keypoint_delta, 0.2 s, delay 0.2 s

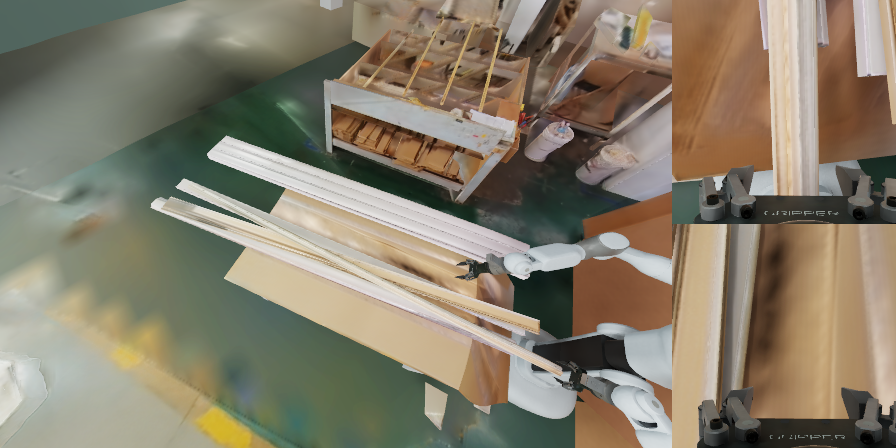R 679 1172 384, -46 87 18, 37 1 93, 71. L 1022 1192 -73, 9 96 26, 47 -27 84, 69. Camera 1304, 1 86 50, 100 -1 0

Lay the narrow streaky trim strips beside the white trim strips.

R489498503506503504503502495 L503502498506501492512499499
